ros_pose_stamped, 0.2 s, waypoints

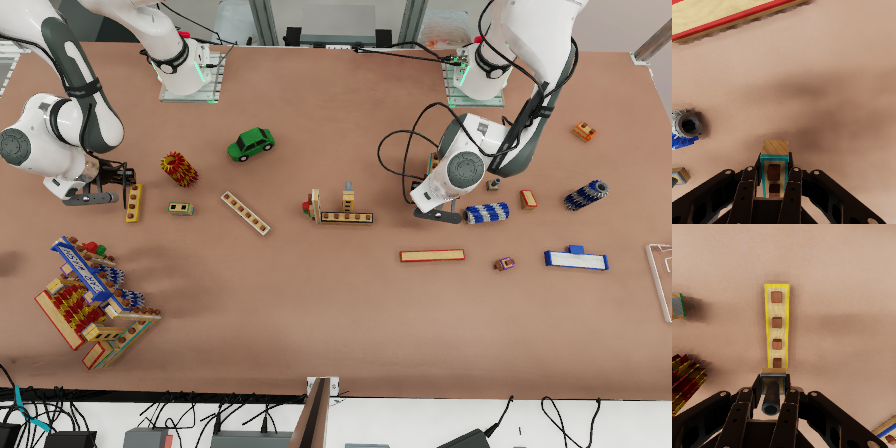R 412 -619 61, -26 -3 -97, 10 -100 0, 31. L 441 308 55, -27 10 -96, -20 -98 -4, 32. Camera 839 24 935, -32 0 -95, -1 100 0
right_pose: {position: {x: 0.4119, y: -0.6194, z: 0.0614}, orientation: {x: 0.990, y: 0.049, z: -0.132, w: 0.008}}
right_gripper: {position: 0.0311}
left_pose: {position: {x: 0.4409, y: 0.3078, z: 0.0546}, orientation: {x: -0.985, y: 0.096, z: 0.138, w: 0.035}}
left_gripper: {position: 0.0322}

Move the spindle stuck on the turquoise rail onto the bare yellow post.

right_pose: {position: {x: 0.4154, y: -0.6221, z: 0.0589}, orientation: {x: 0.990, y: 0.043, z: -0.134, w: 0.010}}
right_gripper: {position: 0.0004}
left_pose: {position: {x: 0.4408, y: 0.3079, z: 0.0545}, orientation: {x: -0.985, y: 0.097, z: 0.138, w: 0.035}}
left_gripper: {position: 0.0000}
